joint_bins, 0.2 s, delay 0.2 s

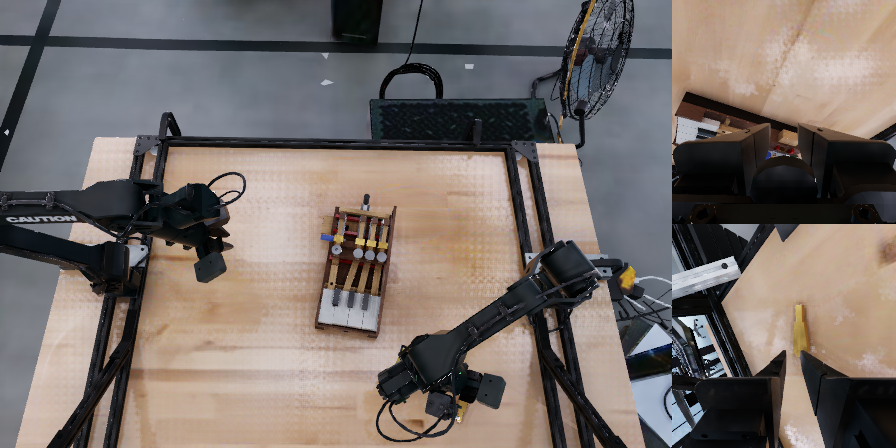R joints 32 118 75 -67 -28 -40, -215 -254 34, -23 -50 -84, 34 77 -55, 15. L joints 8 57 47 -50 -6 -12, 45 219 157, 17 -48 -86, 93 36 -2, 21. Camera -321 20 1040, 42 -1 -91, 1 -100 2

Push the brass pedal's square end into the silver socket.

146 110 113 145 157 145 44 128 128 128 128 128 128 62
